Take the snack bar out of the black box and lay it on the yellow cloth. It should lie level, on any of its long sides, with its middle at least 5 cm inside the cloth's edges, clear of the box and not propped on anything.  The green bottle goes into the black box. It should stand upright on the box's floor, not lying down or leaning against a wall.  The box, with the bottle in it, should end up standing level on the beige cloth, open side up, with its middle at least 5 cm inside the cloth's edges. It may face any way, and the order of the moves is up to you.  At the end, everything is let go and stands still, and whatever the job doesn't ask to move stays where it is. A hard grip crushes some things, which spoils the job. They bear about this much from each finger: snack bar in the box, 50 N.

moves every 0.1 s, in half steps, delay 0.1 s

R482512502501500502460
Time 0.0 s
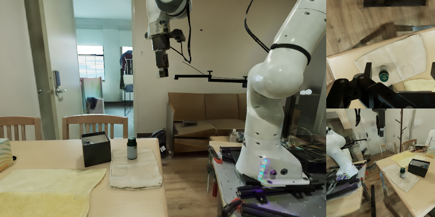C513 R499512438512599497480500402087e598427389

R466524506501502504460
R442542510502504506460
R425554509500504506462
R428554506499506504472
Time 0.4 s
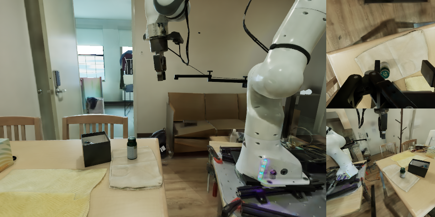C513 R495515439510599499480501402059e595426389

R422554508499506504482
R417552510500506506492
R421542511500506506500
R417544512500508506500
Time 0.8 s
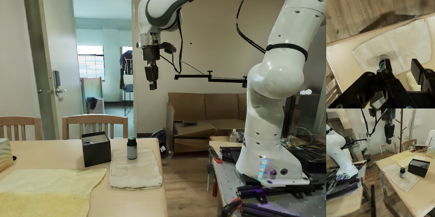C513 R484525440506600499479500402035e585426392

R412546514500508506500
R418542514500508506500
R414544513502506506500
R410548515502506506500
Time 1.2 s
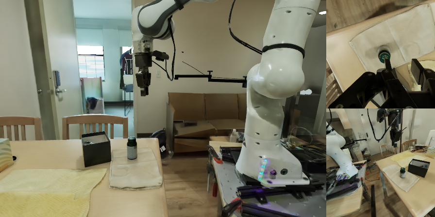C513 R475532442503600500477500403036e576426394

R415542513502506506500
R412546514500508506500
R410550515500508506500
R416544515500508506500
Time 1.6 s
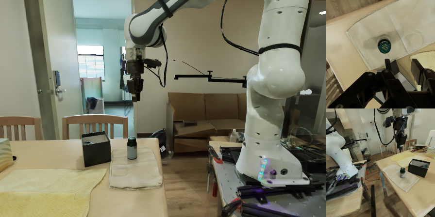C513 R466538443500600500476500403036e567428396

R412548514502506506500
R407550513503506508500
R414546513500506506500
R412550514500508506500
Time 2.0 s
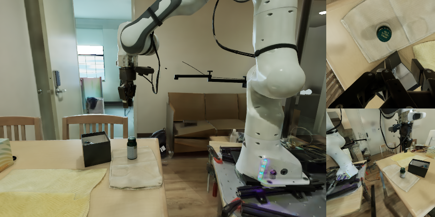C513 R456545445496600502474501403036e557430398

R408552515501508508500
R412546516503508508500
R410550515503506508500
R406552516503506508500
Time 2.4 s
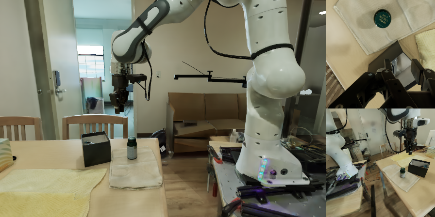C513 R445553446493600503472501404036e547435400

R412546514500506506500
R410550515500508506500
R406554516501508508500
R410548517501508508500
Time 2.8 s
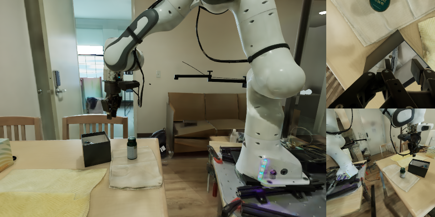C513 R435560448490599504470501405036e538440402

R414548515501506508500
R421542515500506506500
R429536514500506506500
R436530512500506506500
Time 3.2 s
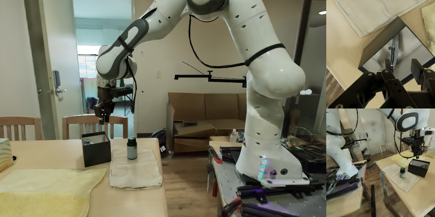C513 R426566449488599505469501405036e531447404

R445524511500506506500
R451520511499504504500
R456516509499504504500
R460514508499504504500
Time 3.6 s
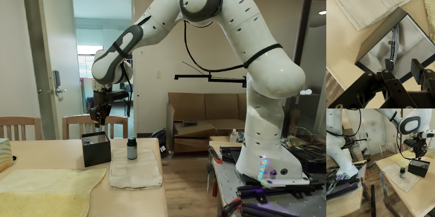C513 R420570450486599506468501405036e526451404

R462512507499504504500
R464512506499504504500
R464512506499504504500
R470510506499504504500
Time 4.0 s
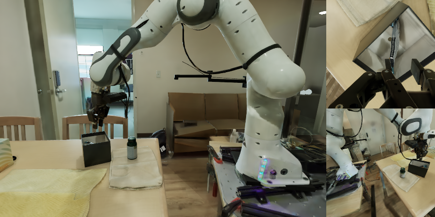C513 R418572451485599506467501405036e524453405

R474506505
R478504503
R480500503
R482500502
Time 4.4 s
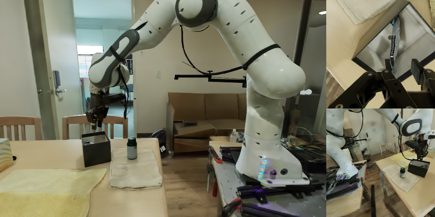C513 R417573451485599506467501406036e523454405

R482500502
R484502503
R489502504
R494502502
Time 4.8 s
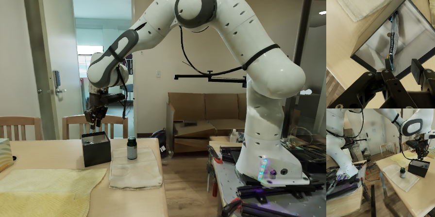C513 R415573451484598506466500406036e523455405

hold
hold
hold
hold
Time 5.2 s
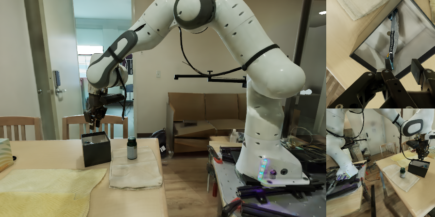C513 R414573451484598506466500406036e522456405

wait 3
R500516500501500502500
R498534501501500504500
R494562502503500508500
R494588502503498509500
R498578501503498508500
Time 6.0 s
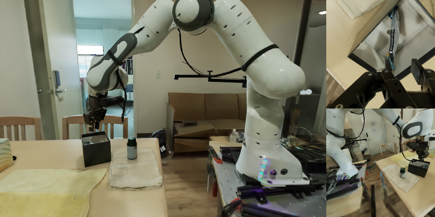C513 R413577451481598507465500406036e521458406

R499578503504498505500
R495574504504496505500
R491566505
R487562505
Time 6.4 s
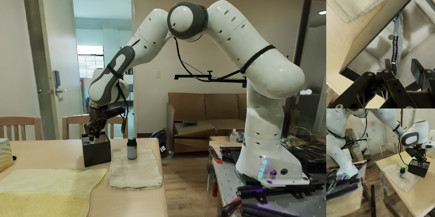C513 R412589452478597508465500407036e517464407

R486554507
R482548509
R482540509
R482534509
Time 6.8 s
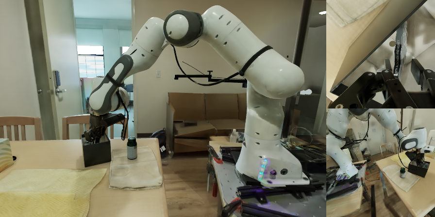C513 R412597452478597508464500407036e514469408

R486522507
R489512504
R491506503
R492502503
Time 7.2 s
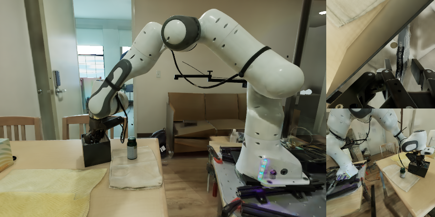C513 R410600452478597509464500407036e513472409

R494502502500496500464
R496502501500496500464
R497504503500496500467
R499504503500496500477
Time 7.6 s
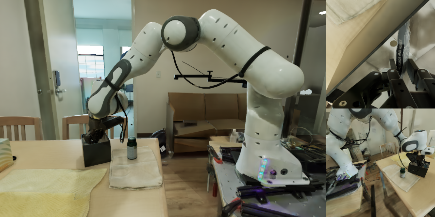C513 R410600452477597508465500406013e513472409

R501502502500498500487
R501502502500498500489
R501502502500500500490
R501502502500500500490
